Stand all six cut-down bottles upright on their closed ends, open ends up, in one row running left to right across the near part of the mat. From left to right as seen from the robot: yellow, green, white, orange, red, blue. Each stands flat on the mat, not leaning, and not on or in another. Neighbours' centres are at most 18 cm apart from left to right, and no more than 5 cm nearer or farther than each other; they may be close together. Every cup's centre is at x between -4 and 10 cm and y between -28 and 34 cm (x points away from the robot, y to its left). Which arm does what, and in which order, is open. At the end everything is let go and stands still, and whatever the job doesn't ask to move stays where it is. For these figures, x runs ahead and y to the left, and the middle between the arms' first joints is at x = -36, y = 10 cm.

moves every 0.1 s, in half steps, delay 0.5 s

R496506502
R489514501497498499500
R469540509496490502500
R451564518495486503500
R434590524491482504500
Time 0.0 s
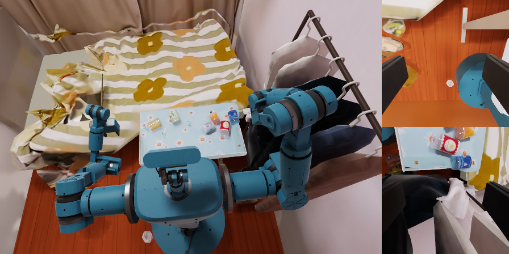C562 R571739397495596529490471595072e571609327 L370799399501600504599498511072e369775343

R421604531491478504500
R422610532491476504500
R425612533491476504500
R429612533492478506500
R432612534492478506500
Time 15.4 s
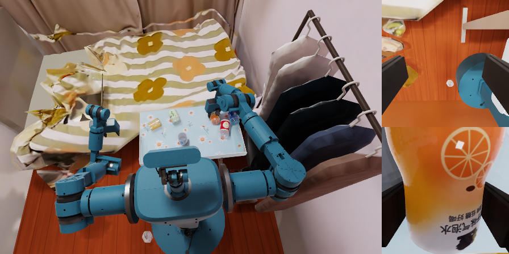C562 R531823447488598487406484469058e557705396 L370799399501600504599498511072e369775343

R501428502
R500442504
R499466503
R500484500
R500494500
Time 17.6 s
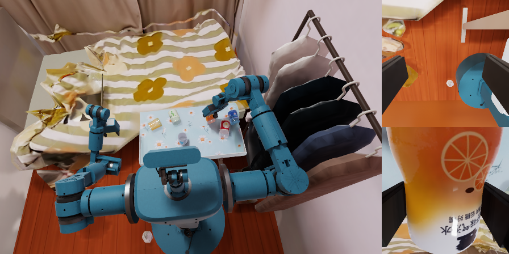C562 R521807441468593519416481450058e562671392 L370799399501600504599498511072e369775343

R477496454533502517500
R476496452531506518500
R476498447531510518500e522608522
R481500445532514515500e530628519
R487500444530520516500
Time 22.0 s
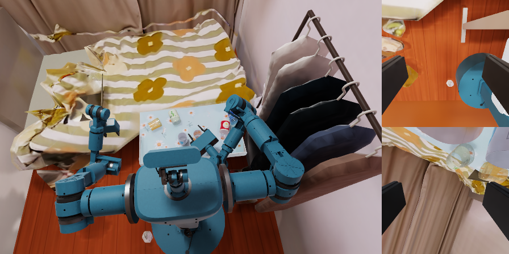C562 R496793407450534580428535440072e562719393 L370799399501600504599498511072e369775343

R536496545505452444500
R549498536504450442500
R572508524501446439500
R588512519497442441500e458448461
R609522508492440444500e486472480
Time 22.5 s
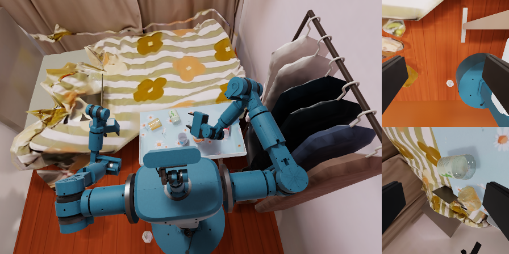C562 R490791423447560560488565425072e558678392 L370799399501600504599498511072e369775343

R625526500487440444500
R641530492480440447500
R648532486474440453500
R628530487473450464500
R606526487476462474500e571536538
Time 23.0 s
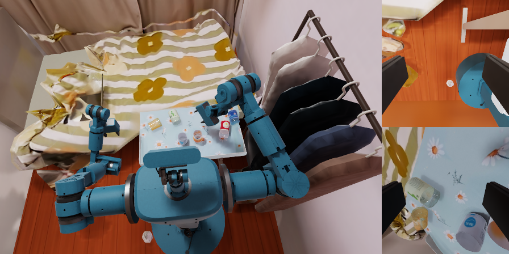C562 R508794428463587534559550437072e549658382 L370799399501600504599498511072e369775343

R563516493486478485500e556526526
R529508499493492495500
R509504500
R503502501
hold
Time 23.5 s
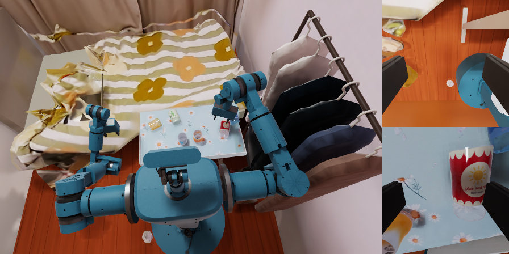C562 R543802425495600502597506476072e556660386 L370799399501600504599498511072e369775343

hold
R498502501501498497500
R496504500499500494500
R494520501497500490500
R494536501498500487500
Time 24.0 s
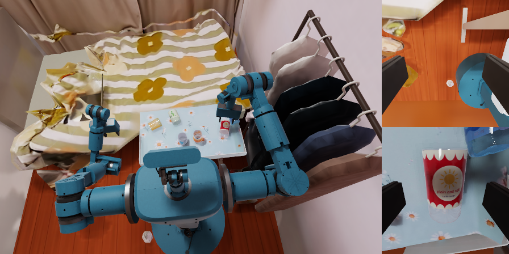C562 R549804424499600497598500482072e562664389 L370799399501600504599498511072e369775343

R498556496498500492500
R503568496e513558522
R504562496e525552523
R504552494
R503532496
R499516498
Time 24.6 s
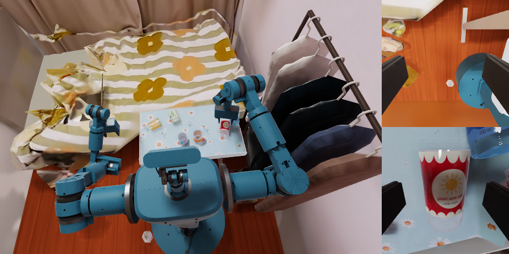C562 R548809424506600495598493483072e557669390 L370799399501600504599498511072e369775343

R500506500500500500495
R500502500500500500495e511502504
R500500500500500500495e513500503
R500500500500500500495
R500500500500500500495
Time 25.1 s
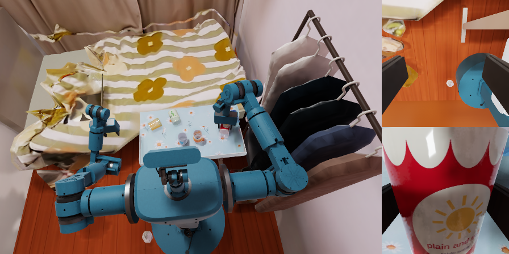C562 R549822423507600494598492483072e559680394 L370799399501600504599498511072e369775343

R500500500500500500495
R500500500500500500495
R500500500500500500495
R500500500500500500508
R500488500
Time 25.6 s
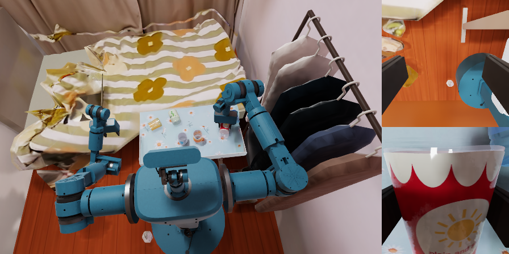C562 R549822424507600496598492483064e560681394 L370799399501600504599498511072e369775343

R500478500
R500452500
R500428500
R499442503e529454490
R499466503e530476496
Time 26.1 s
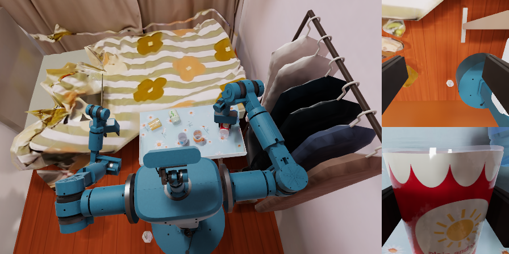C562 R549822424507600495598492483063e560680394 L370799399501600504599498511072e369775343

R500486500
R500496500
hold
hold
hold
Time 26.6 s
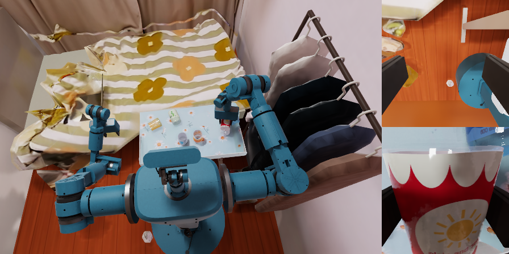C562 R549810424507600495598492483063e563670392 L370799399501600504599498511072e369775343

hold
R500498500502502499500
R497498499503502496500
R494496496507506487500
R488494495512510480500
R482492491518508473500e411494469
R481490489520508468500e406502464
R478490487520506468500
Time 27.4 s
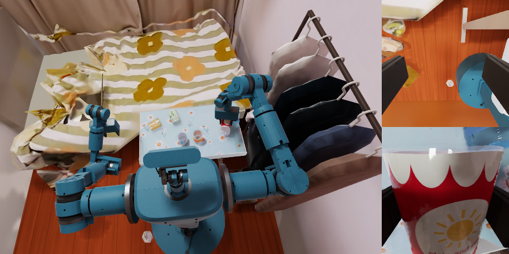C562 R550809423507600495598492482063e565670392 L370799399501600504599498511072e369775343

R476490488521502470500
R475492486522498473500
R474492484525494474500e503548514
R475492481529486477500e504554516
R472492480532482479500
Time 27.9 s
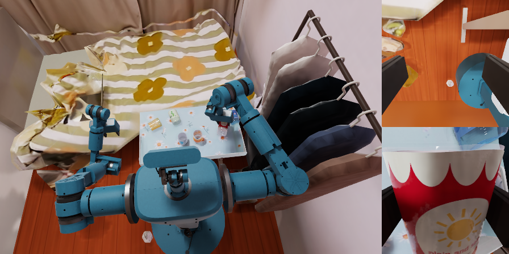C562 R546806422530595508592474470063e545669385 L370799399501600504599498511072e369775343

R471490479538476487500
R470492477542468495500e503576514
R474492475547464501500e508596516
R473494473553460507500
R473494473558458513500
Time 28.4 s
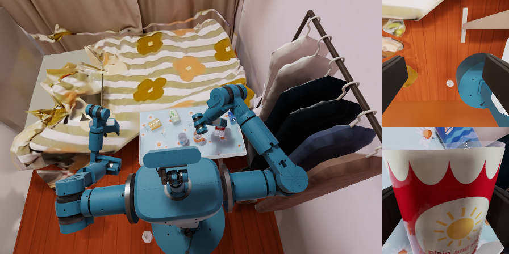C562 R541803419551581530585460465063e541678386 L370799399501600504599498511072e369775343

R473496469561456519500e513670491
R479504468558460522500e518672478
R486512471555466524500
R488524481538478517500
R490534485522488509500
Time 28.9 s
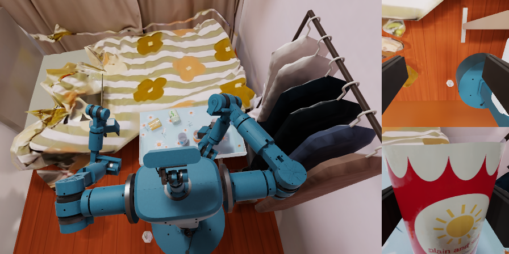C562 R534798415535549580593474475063e540703388 L370799399501600504599498511072e369775343

R496538493512494505500
R500544496
R502534499
R502526499
R500516500
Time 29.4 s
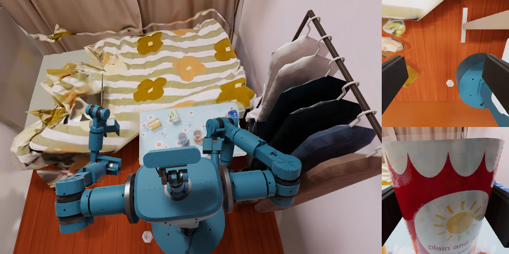C562 R529800409502509600600498498063e542739382 L370799399501600504599498511072e369775343

R500508500
hold
hold
hold
hold
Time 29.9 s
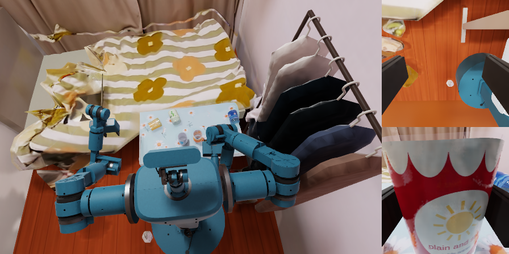C562 R528807409500505600600500500063e542747378 L370799399501600504599498511072e369775343

R500500500500500500514
R500500500500500500510
R500500500500500500505
hold
hold
hold
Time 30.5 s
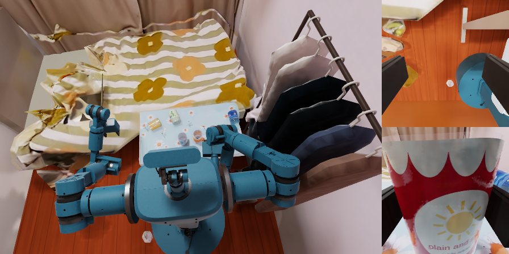C562 R528808409500505600600500500065e542747378 L370799399501600504599498511072e369775343

R500494500
R500488500
R500466500
R500444500
R500426509
R500418518499500498500
R503434559494498496500
R506452596491496496500
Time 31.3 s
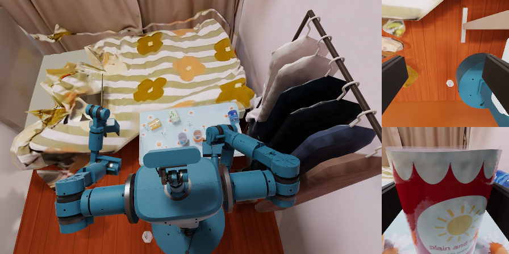C562 R528807408500506600600500500072e542745379 L370799399501600504599498511072e369775343

R510470636488494495500
R512490662485494492500
R518494665484494490500e524378521
R521496657481494489500e521394512
R521496639479496488500
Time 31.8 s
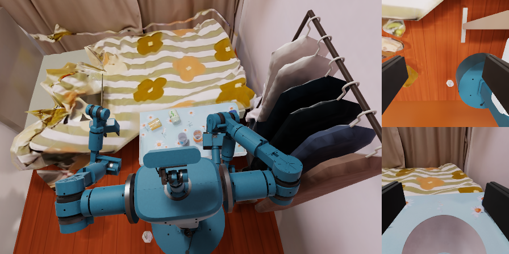C562 R528791417499510600600498501072e543727386 L370799399501600504599498511072e369775343

R523498627475496490500
R527504603470498490500
R534502586468500489500
R535506556463500489500
R539504537462502490500
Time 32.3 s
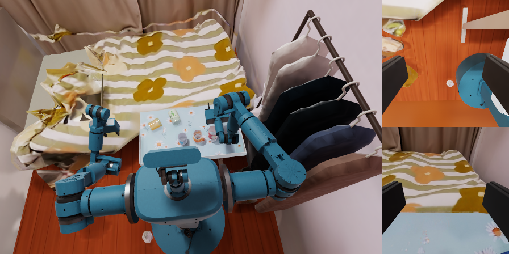C562 R532791456495529596599491508072e550697394 L370799399501600504599498511072e369775343

R535508512460502491500e517454494
R533506499461502493500e497462490
R532508484462504496500
R530506476463502494500
R529508465463502494500
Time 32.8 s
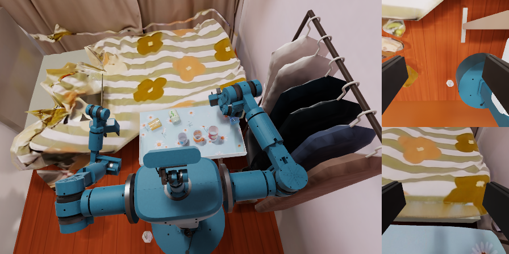C562 R539795477497559581598484515072e558681394 L370799399501600504599498511072e369775343

R527506460463502494500
R534510452461502493500
R536512446459502494500
R542514436455504496500
R543514429453504497500
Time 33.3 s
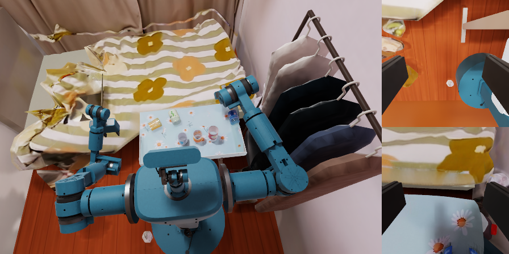C562 R549797473503585553597485518072e551673390 L370799399501600504599498511072e369775343

R541514435458504496500
R536512442463504498500e552528528
R524508463478502500500e547514521
R512504485489502501500
R504502496
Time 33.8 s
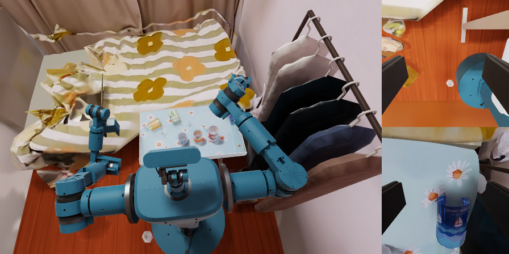C562 R557800457508599515597490520072e541679389 L370799399501600504599498511072e369775343

hold
hold
hold
hold
R500504500499502498500
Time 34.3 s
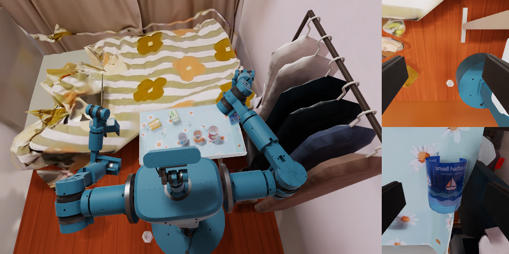C562 R563802446508599491598494520072e549684393 L370799399501600504599498511072e369775343

R498508501501504497500
R499526503503504496500
R501542502500506496500
R504558498
R507570496e524546512
R508564494e525540510
R504552496
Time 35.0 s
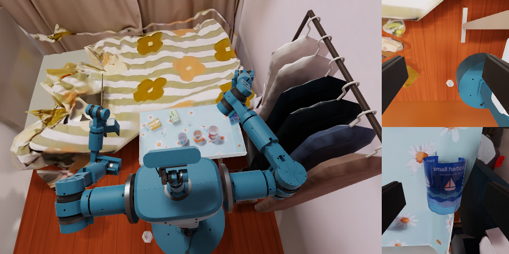C562 R564804446510599491598492517072e549686394 L370799399501600504599498511072e369775343

R504530498
R504516498
R502506499500500500495
R500502500502500499495
R500500500500500500495
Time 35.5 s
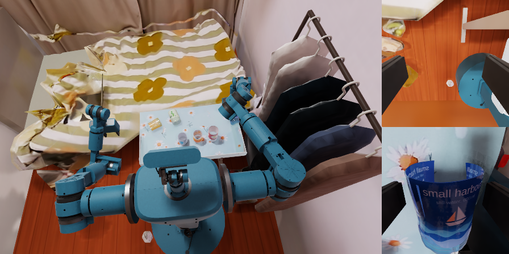C562 R565818446511599490598490516072e552696396 L370799399501600504599498511072e369775343

R500500500500500500495
R500500500500500500495
R500500500500500500495
R500500500500500500495
R500500500500500500495
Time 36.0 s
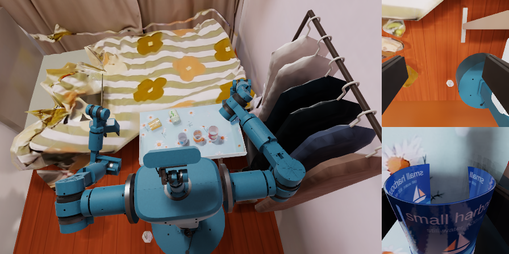C562 R566822446512599491598490516068e553700396 L370799399501600504599498511072e369775343

R498488501500500500508
R500478500
R501452502
R500428500e502434495
R497442504e507446496
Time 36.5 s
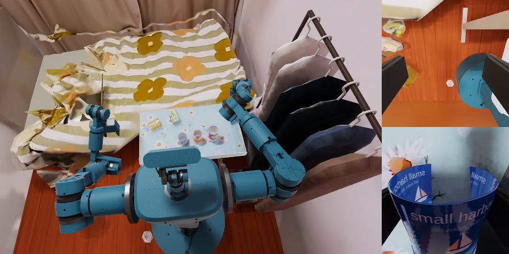C562 R565822446511599491598490516064e553699396 L370799399501600504599498511072e369775343

R497464504
R500484500
hold
hold
hold
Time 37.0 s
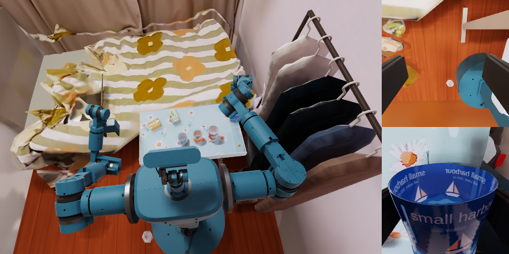C562 R565812446512599491598490516064e552691396 L370799399501600504599498511072e369775343

R499498498503500501500
R499496498506502499500
R497486490517502498500
R496478484525502496500
R491468478531504495500
R490466476537504497500e485408461
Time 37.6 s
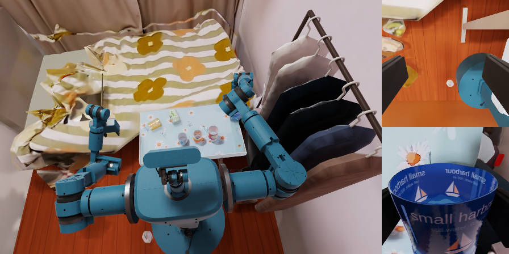C562 R565809446511599491598490515064e553688395 L370799399501600504599498511072e369775343

R490464471539502498500e502414463
R489464470541500497500
R490470467539500498500
R488474468538500499500
R490480467538500499500
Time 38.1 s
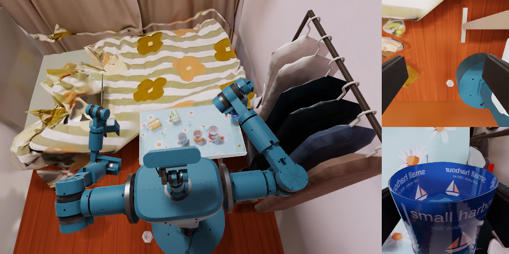C562 R565804443515598512598484510064e545672388 L370799399501600504599498511072e369775343

R487484466537496502500
R488490463535496503500e527536527
R490496462535496503500e525562537
R489502461534494505500
R487506460534492505500
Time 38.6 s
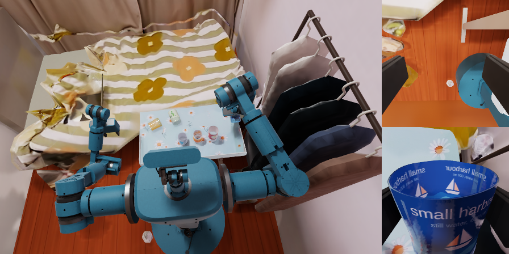C562 R563796436517586549598480502064e547659383 L370799399501600504599498511072e369775343

R486512458535492507500e508634538
R485518456534490510500e525654537
R490526454533490512500
R485528452535490512500
R482534451535490512500
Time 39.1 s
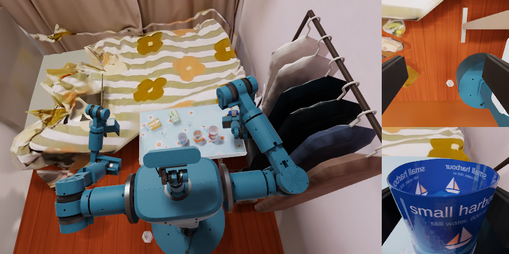C562 R560792429512562577598483499064e550674389 L370799399501600504599498511072e369775343

R483540453534488514500e512666470
R487546462526490512500e509632464
R495548471518494509500
R495546485510498506500
R499546494
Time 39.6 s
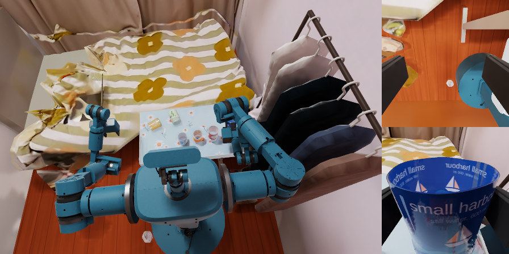C562 R556795419499531595600492504064e551713393 L370799399501600504599498511072e369775343

R499536498e481526480
R499530498e478520482
R496520497
R500508500
hold
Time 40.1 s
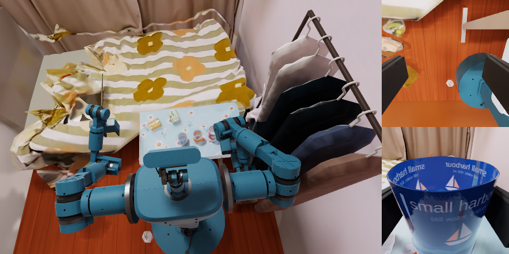C562 R552805411491513599600499509064e552741386 L370799399501600504599498511072e369775343

hold
hold
hold
R500500500500498500514 L505500502
R500500500500500500509 L510500506
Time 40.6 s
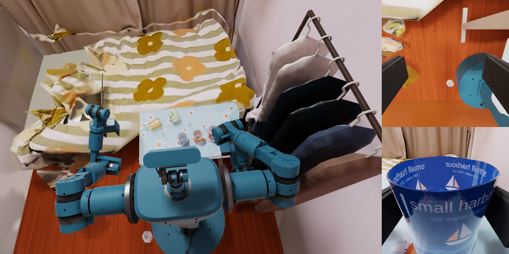C562 R552812412491513599600500509064e550746383 L370799399501600504599498511072e369775343

R501496497500500500505 L537500520501496497500
R500494496 L563500531501494493500
R502476486 L590500545502492490500
R501458475 L606500554504490489500
R504444467 L615500559504492489500
R505434462 L616500558502492490500
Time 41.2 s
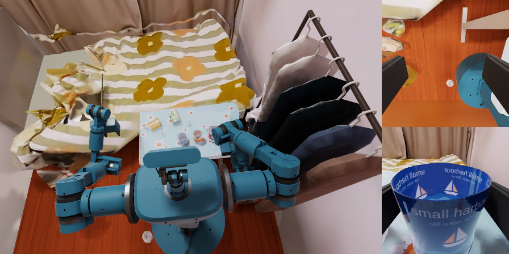C562 R553812412490513599600499510072e550745383 L372799400501600504599498511072e371774344

R503442465e493488504 L615500559501490488500e547470530
R501452470e494492501 L613500560501490488500e533466530
R500472482 L606500559502492490500
R501488493 L608500560502492490500
R501494497 L607500561501490488500
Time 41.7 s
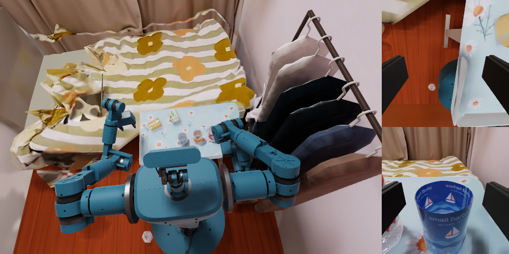C562 R553802405490513599599500510072e550744384 L397800413510599506597489520072e386770350

L604500560501490488500e518448536
L601500559501490488500e511442539
L590502558500492491500
L581498549500494491500
L566498538501494493500
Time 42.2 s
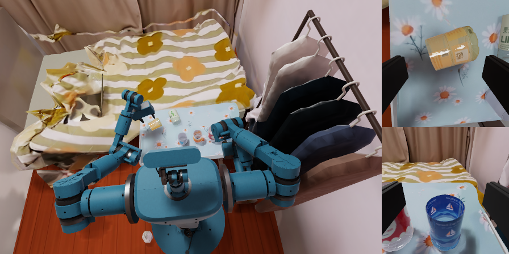C562 R553793400490513599599500510072e549742384 L427800429520598509593479529072e399761358

L539498523e494460523
L519498511e476474519
L496500506
hold
hold
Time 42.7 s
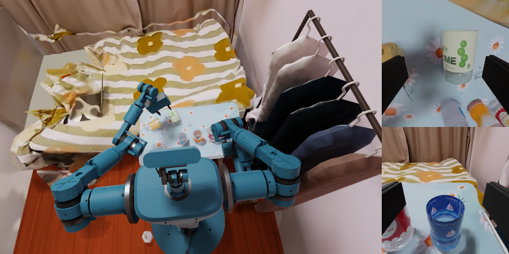C562 R553793400490513599599500510072e549742384 L451801444528595512588470536072e406747366

hold
L500506500
L501510502
L506530504
L511546504e488500504
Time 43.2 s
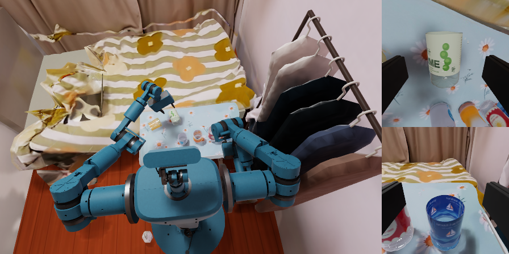C562 R553793400490513599599500510072e549742384 L456801446529595512587468537072e405741369

L516564505e494492505
L516576510
L517566507
L518552504e534464505
L510530502e521472505
L501510502e508490503
L504502503502498499495e500502500
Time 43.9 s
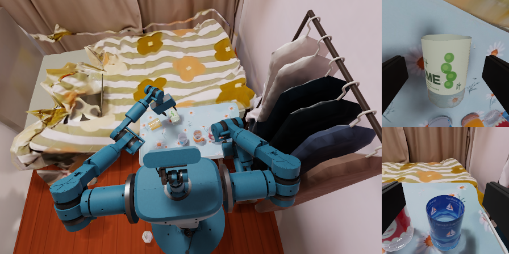C562 R553793400490513599599500510072e549742384 L458811448530595512587468537072e405740370

L500502500500498500495
L501502497500500500495e503496501
L500500500500500500495
L498502501500502500495e507492501
L500500500500500500495
